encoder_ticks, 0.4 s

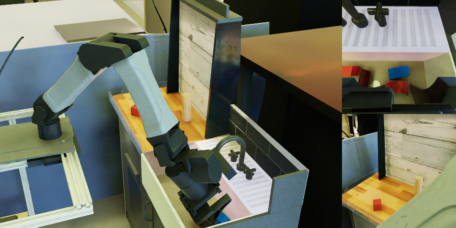R joints -51 135 74 -5 -26 -45, 317 -313 23, 57 1 -82, 0 -100 -1, 74. Camera -40 -1031 761, 31 82 -48, 93 -36 0
1471,3589,2887,1987,1749,1536,74

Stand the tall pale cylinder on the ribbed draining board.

1480,3449,2883,1891,1752,1546,74
